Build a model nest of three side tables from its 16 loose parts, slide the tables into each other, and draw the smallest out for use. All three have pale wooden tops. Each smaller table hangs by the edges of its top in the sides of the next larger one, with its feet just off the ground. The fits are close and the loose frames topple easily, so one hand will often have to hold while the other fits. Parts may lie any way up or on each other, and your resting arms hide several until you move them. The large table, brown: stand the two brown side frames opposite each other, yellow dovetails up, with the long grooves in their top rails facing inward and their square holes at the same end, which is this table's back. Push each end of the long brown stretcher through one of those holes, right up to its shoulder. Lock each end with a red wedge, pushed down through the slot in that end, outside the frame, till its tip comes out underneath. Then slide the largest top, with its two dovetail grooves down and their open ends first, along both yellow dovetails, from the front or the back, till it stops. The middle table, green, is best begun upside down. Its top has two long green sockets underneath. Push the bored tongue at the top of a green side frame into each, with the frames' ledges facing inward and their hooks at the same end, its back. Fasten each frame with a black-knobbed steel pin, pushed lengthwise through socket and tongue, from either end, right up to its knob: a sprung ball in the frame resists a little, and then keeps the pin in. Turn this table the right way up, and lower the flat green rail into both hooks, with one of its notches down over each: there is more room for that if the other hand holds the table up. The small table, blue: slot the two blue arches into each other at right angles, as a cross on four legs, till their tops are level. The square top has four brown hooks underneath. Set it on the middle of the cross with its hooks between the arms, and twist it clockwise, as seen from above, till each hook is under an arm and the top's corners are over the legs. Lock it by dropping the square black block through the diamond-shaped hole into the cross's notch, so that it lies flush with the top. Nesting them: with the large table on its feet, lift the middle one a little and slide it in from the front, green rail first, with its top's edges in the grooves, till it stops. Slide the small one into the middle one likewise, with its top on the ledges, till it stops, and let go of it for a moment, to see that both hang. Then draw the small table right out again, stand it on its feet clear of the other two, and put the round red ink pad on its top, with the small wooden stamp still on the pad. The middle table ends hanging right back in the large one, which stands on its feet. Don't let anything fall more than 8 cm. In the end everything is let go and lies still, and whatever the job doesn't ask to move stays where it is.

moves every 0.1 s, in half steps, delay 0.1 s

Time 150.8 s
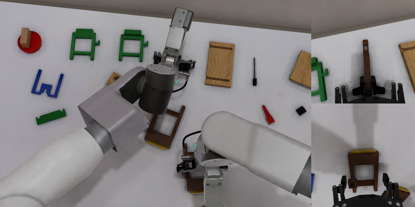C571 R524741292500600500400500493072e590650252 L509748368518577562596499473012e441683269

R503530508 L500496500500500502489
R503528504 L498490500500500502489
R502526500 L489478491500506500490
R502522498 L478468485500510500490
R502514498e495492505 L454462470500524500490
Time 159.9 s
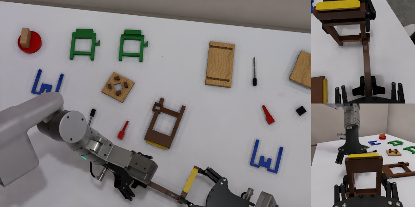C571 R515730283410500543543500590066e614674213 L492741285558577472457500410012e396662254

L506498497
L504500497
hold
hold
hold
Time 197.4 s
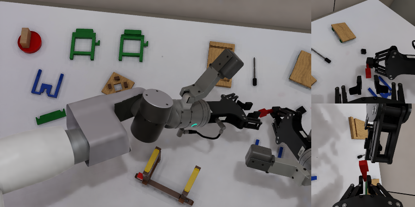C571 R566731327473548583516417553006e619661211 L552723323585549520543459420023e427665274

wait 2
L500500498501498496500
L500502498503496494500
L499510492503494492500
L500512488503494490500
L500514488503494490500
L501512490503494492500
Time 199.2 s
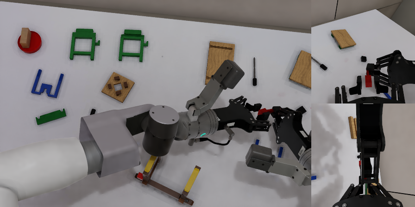C571 R566731327473548583516417553006e619661211 L559727325588539528544458421023e432673273

L501502496
hold
hold
hold
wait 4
L500500500500500498477
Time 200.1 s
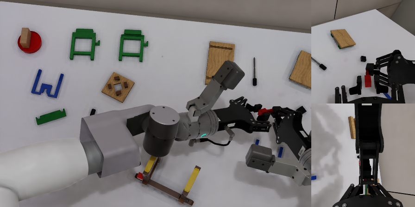C571 R566731327473548583516417553006e619661211 L559727324588539528544457421023e432673272

L500500500500500498477
L500500500500500500489
L500500500500500500490
L500500500500500500490
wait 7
R500498498500500500514
R500498498500500500513
R501498496500500500510
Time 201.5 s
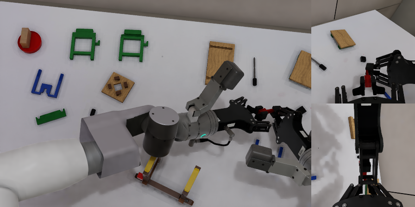C571 R566731327473548583516417553012e619661210 L559727324588538528544457421011e432673272

R501498496
R501496492
R502494486
R507488475
R510482466
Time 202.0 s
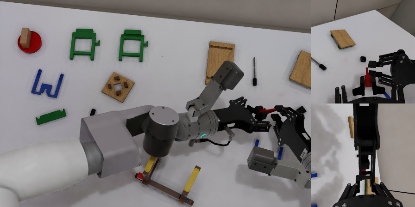C571 R567729325473548583516417553018e620659208 L559727324588538528544457421011e432673272

R511482462
R509482460
R504488469
R501492478
R498498488
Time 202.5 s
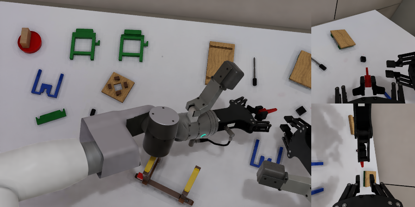C571 R570725318473548584516417553018e622655200 L559727324588538528544457421011e432673272

R497500494
R496502497
R497502496
R497504496
R497504496
R497502496
R497502496
R497502496
R497504496
R497504496
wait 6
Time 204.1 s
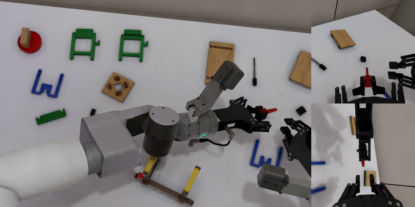C571 R570724316473548583516417553018e622655199 L559727324588538528544457421011e431672272

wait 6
L494498485503508504490
L486494470505516505490
L471486445510532511490
L460484425513544519490
L448478414518552526490
L443476403520560532490
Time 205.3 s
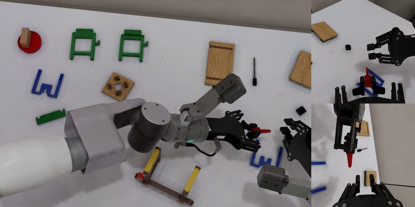C571 R570725316473548583516417553018e622655199 L553725310588547506524467409012e426664273

L440480409521558538490e482426504
L441482419524556541490e497426504
L446484426524550543490
L449486432524546547490
L447494436527542555490
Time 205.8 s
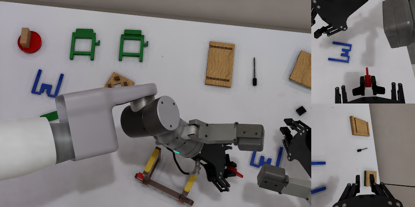C571 R570725316473548583516417553018e622655199 L537722287559578479483487402012e425644274

L447496447530538557490
L448500455532532558490
L447506467534526560490
L455514480531518554490
L459522491528512547490
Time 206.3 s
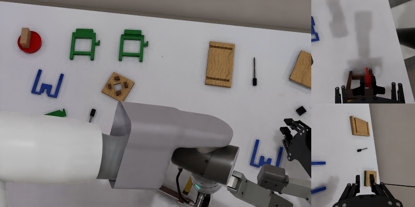C571 R570725316473548583516417553018e622655199 L523723275506600493460496409012e444623275

L466526499520508532490
L476526503513504520490
L485520508507502509490
L491516507
L494508503
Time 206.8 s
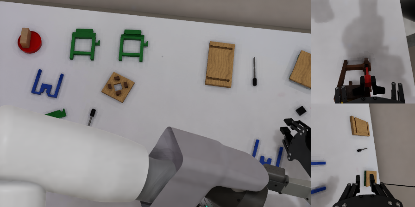C571 R570725316473548583516417553018e622655199 L517729274485599507455500411012e458619273

L496504501e504494497
hold
hold
hold
hold
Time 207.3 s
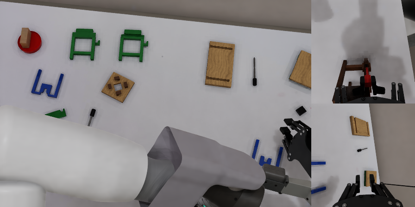C571 R570725316473548583516417553018e622655199 L516730275485599507455500410012e458619273

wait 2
L498500500502502502490
L496502501503506504490
L498502502
L498502502
L500504502
L500506502
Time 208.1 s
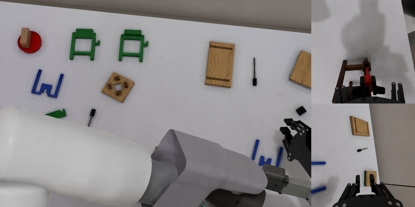C571 R570725316473548583516417553018e622655199 L516730275484598509453500412012e459618273

L500506500
L500506500e508494497
L500508500e508494497
L499506504
L500506502
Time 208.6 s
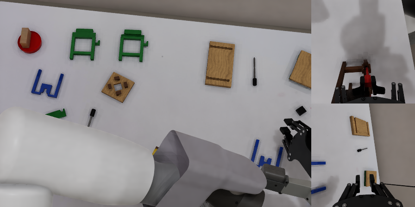C571 R570725316473548583516417553018e622655199 L516732275484598509453500412012e460618272

L500506500
L500508500
L500508500
L500508500
L500506500
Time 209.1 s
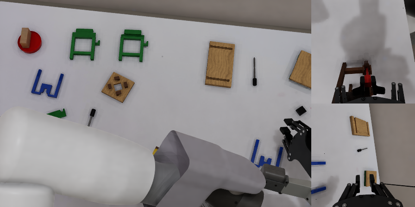C571 R570725316473548583516417553018e622655199 L516733275484598509453500412012e461619273

L500504500
hold
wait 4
L498506502
L498510502
L498516500
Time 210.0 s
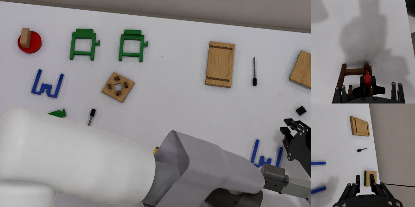C571 R570725316473548583516417553018e622655199 L515734275484598509453500412012e461620273

L500520500
L500520500
L500516500
L498510500
L498510500
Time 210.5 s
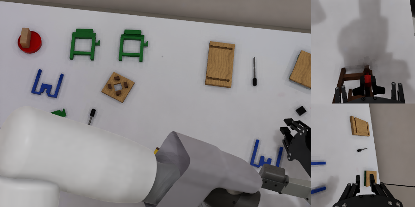C571 R570725316473548583516417553018e622655199 L516738275484598509453500412011e462623274

L498508500
L498508500
L498506500
L498506500
L498506500
L498506500
L498506500
L498506500
L498506500
L498506500
L498506500
L498506500
L498506500
L498506500
L498506500
R495502507499496492540 L498506500500500500514
R488504514500492484540 L498506500500500500513
R474506530498482470540 L496504499500500500510
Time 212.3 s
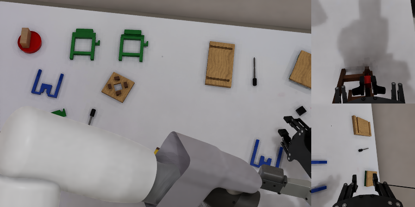C571 R569725317473550583511416554041e621655201 L516739275484598509453500412017e462623274

R465512539497476460521 L500500500
R457510554499470450509
R451516559496464440500
R448514563496464438500 L502496500
R448514563498464438500 L502494500
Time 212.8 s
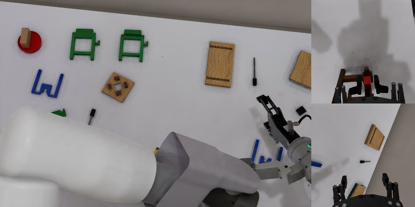C571 R559730328478565573459426553071e616656218 L515739275484598509453500412023e462624274

R448516561498462438500e445494600 L502494500
R450516561496464438500e434490597 L502494500
R450516561496466438500 L506490497
R448514563498462438500 L509486495
R457514554497468444500 L519480491
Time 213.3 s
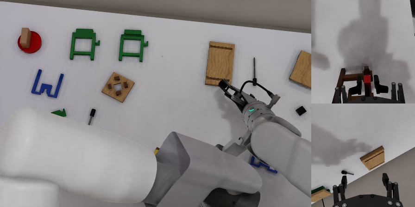C571 R545736342495576565411467532071e600653244 L516738275484598509453500412023e462623274

R466512549498474452500 L525474489
R474506536499480466500 L527464488502506500500
R485502524499488478500 L527458490502512500500
R496500515500496488500 L520454497504526499500
R499498508 L510452503504538501500
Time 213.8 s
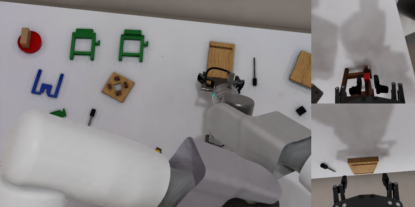C571 R537739351508577563401499514071e583650256 L521730272484598510447500415023e465617271

R503498504 L495452511506550503500
L486456518508560503500
L478462517508564503500e458468487
L478464517508564503500e449480497
L483472510506564503500
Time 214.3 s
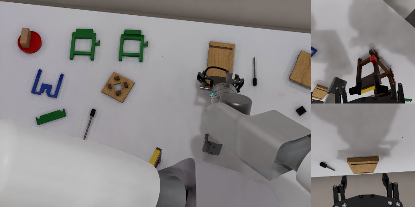C571 R538739351509577564401500514071e582650257 L520720276491597523412503453023e461605265

L483474512508564503500
L480480515506564503500e449486493
L478486517506564503500e441494498
L480496513506558503500
L481502513506556503500
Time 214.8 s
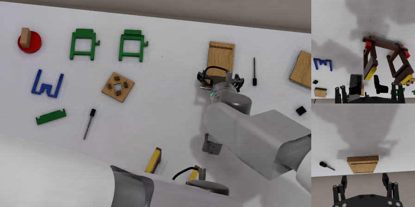C571 R537739351509576564401500514071e582650257 L517715280506595531401502513023e449601263

L485508512504542503500
L487512510502530502500
L493512507500518500500e481514511
L495510505e488518514
L500506500
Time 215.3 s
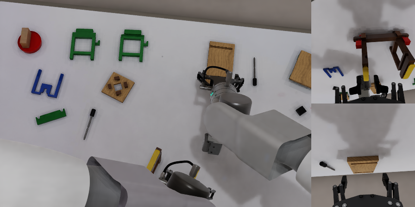C571 R537739351509576564401500514071e582650257 L514717282514594531410500543023e444601263

L502500500
hold
hold
R501506504 L502502500
R501512510 L504504501
R502522514 L506510503
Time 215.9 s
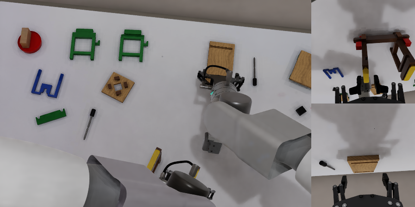C571 R538739352509576564401500514071e582651257 L514718282515594531410500543023e443603264

R502528516 L507512505
R504528516 L504516503
R504526514 L503518506
R504524512 L503520506e500524518
R501522510 L503522506e499528520
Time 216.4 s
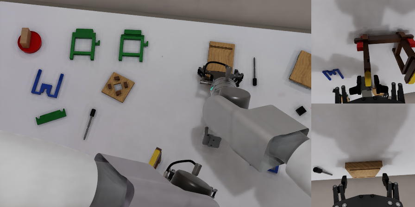C571 R538744357509576564401500514071e578654259 L516721284514594531410500543023e445605266

R501516504 L504522503
R500510500 L503520506
R500506498 L501514504
R498506498 L500508502
R497506496 Le495512507
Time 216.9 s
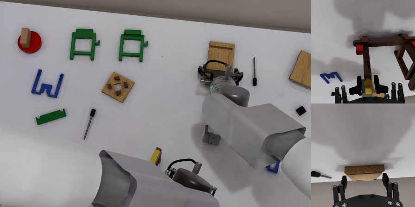C571 R539746359510576564401501514071e576656259 L516725285515594531410500543023e446609269

R497506496 Le493512507
R499504496
R499504496
R497504496
R497504496
R499504496
R499504496
R497504496
R497504496
R499504496
R499504496
R499504496
R499504496
R499504496
R500504498
hold
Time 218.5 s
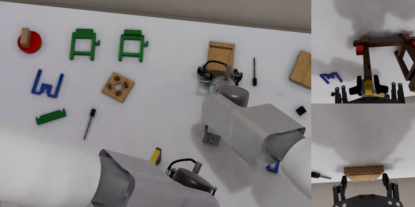C571 R538746358509576564401500514071e576656259 L516726285515594531410500543023e445611269

hold
hold
hold
R500500500500500500460 L500500500500498500477
R500500500500500500460 L500500500500498500477
R500500500500500500460 L500500500500500500489
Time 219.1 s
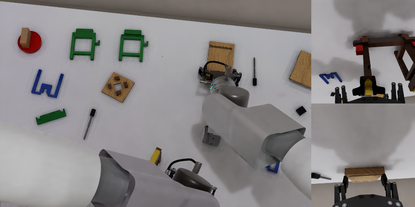C571 R539747358509576564401500514065e576656259 L516726285514594531409500542012e445611269

R500500500500500500460 L500500500500500500489
R500500500500500500460 L500500500500500500489
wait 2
R500492500 L500496502500504500490
R500486500 L501490504500506500490
R503474490499500510490 L502486518500518500490
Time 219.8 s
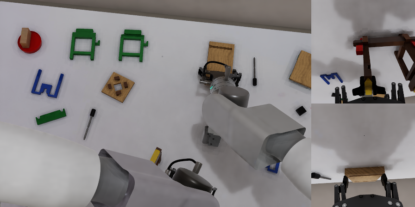C571 R538746358509576564401501513065e578656258 L516725285515594530410500544012e444611269

R508466481499500520490 L506484531502532498490
R517460461499502536490 L505486550502546498490
R519460443498502549490 L504490558500558500490e461524507
R531466427496502561490 L501494568500562502490e462538515
R529468415495502571490 L507498566500566498490
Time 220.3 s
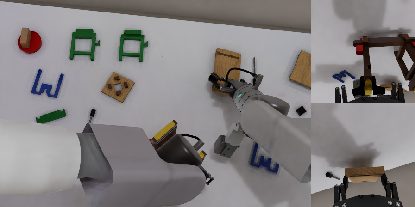C571 R542739348485577562406470514065e595653248 L518722295526594522438499578012e439612269

R538476408494504573490 L509498565500566498490
R534478407494502573490 L507498566498566500490
R538478408494502573490 L506500564498564500490
R540480410494504573490 L504504562500560500490e537528517
R545484411493506571490 L501512550502544502490e528534516
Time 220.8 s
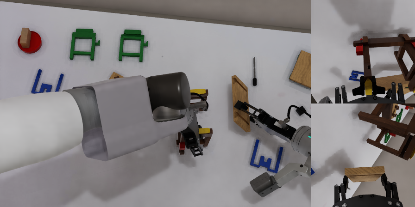C571 R550731324438552559447417517065e615656222 L520722310534594501497500600012e440619273

R545486411493504571490 L505516536500532500490
R540490422492502562490 L508516517498520498490
R537496432491504552490e502534469 L502516512500506500490
R526496454495504537490e499530478 L498512502
R520500469497502525490 L502506498e491516505
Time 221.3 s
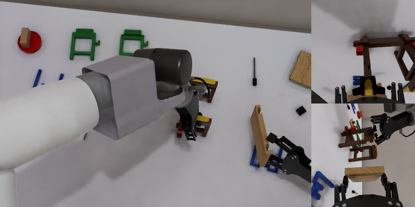C571 R559726304420513558501403523065e618663211 L520725317533594494518500598012e445625276

R508496487500500512490 Le490514503
hold
R498498502
R498498502
R498498502
R498496502
R498496502
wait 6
L500500500500500500514
L498500500500500500512
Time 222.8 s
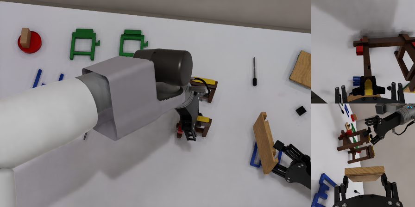C571 R560726301419507558509403524065e618665210 L520726317533594494518500598013e444627276

L498498500500500500509
L498494502
L496488503
L495482505
L493468507
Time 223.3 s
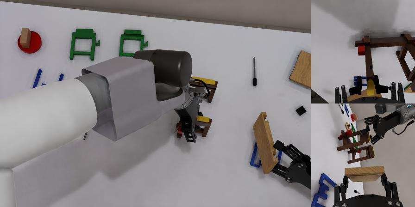C571 R560726301419507558509403524065e618665210 L520726316533594493519501598023e443627276

L491456507
L495450505497494496500e475486493
L498448502495488493500e471492494
L508458497488476483500
L517468492481466476500
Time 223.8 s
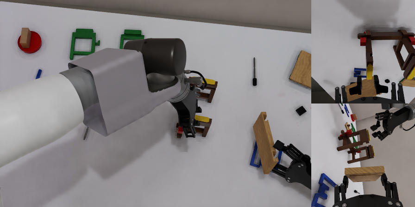C571 R560726301419507558509403524065e618665210 L519716316538592492512504599023e438625275

L523484489474456471500
L528494484469450468500
L528502482467448466500
L528504480465448466500
L527506478465448466500
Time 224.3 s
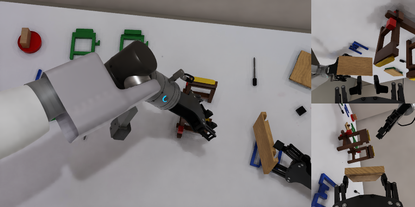C571 R560726301419507558509403524065e618665210 L527713312566574493474532591023e424635273

L529508478467448466500
L529510476465448464500
L529512474465448464500
L529518476465448466500
L529520474465450466500
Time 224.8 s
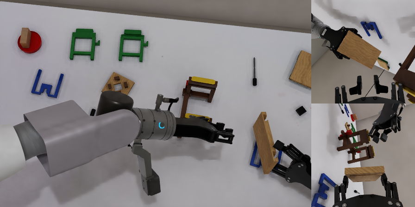C571 R560726301419507558509403524065e618665210 L536714308587549513453569555023e412652268

L529524474465450466500
L529524472465450466500
L530526470465450466500e509592477
L532528469465450466500e525602475
L535530473465452466500
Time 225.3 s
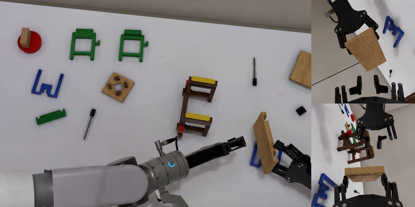C571 R560726301419507558509403524065e618665210 L543719304585529544464593508023e411671263

L535530477468454468500
L530526484475464475500
L527522490481474480500
L517512504490484489500
L513508504496494497500
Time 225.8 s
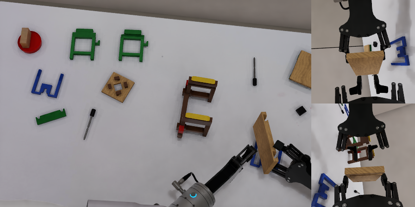C571 R560726301419507558509403524065e618665210 L550726300572523565489597478023e422692257

L503502510
L501500506
L501498504
L501498504
L501498504
L499498504
L499496504
L499496504
L499498504
L499498504
L499498504
L501498504
L501498504
L499496504500500500540
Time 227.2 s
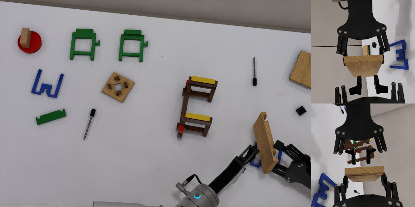C571 R560726301419507558509403524065e618665210 L552726301571523566491597476023e424694256

L501496504500500500540
L501494506502498500537
L499494506502498502518
L501494506502500502507
L501494508
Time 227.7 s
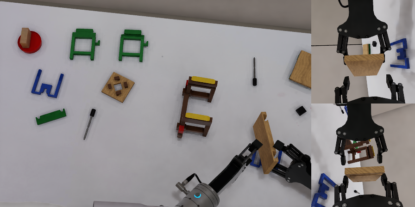C571 R560726301419507558509403524065e618665210 L551726302571524567491597476071e424694256

L506498511
L510500515
L516502516
L518502518
L517502520
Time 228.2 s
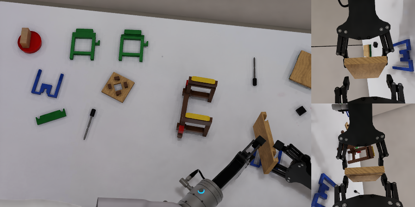C571 R560726301419507558509403524065e618665210 L554727304571523567490597476072e426694257

L517502522
L512502517
L508500511
L503498506
L503496504
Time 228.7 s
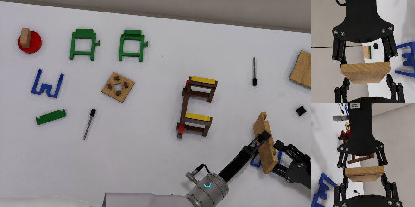C571 R560726301419507558509403524065e618665210 L557728307571524567490597476072e429694258

L501496504
L501496504
L501496504
L501496504
L501496504
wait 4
L500500500500498500460
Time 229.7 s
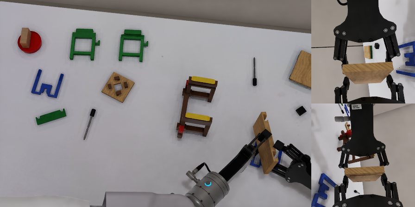C571 R560726301419507558509403524065e618665210 L557727307571523567490597477072e430694259

L500500500500498500460
L500500500500500500460
L500500498500500500460
L500500498500500500460
hold
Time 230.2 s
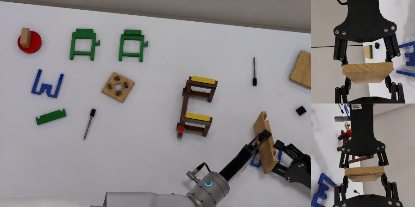C571 R560726301419507558509403524065e618665210 L557727308570523567490597477066e430694259

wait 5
R500498500500500500514
R500498500500500500507
R500498500500500500506
hold
R508494497
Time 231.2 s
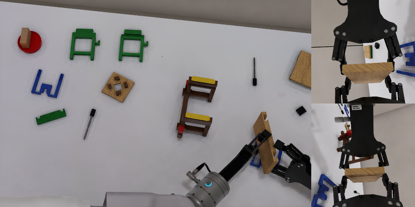C571 R560726301419507558509403524071e618665210 L557727307570523567490597477066e430694259

R509492495
R519486487
R524478483
R524474487494502501500
R519474489488500502500
